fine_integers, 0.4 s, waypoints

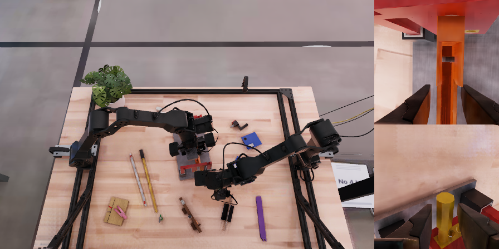R -76 -44 53, 14 58 -81, -17 81 56, 20. L 22 -17 74, -21 -27 -94, -17 96 -24, 25. Camera -303 8 1029, 43 1 -90, 1 -100 -1
-7565,-4362,5304,-1749,28194,8885,2028,2174,-1711,7373,2125,-28707,3831,2519

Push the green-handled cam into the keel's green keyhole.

-7818,-5806,7290,-1722,28213,8907,2226,2505,-854,9572,2104,-28727,3819,2613
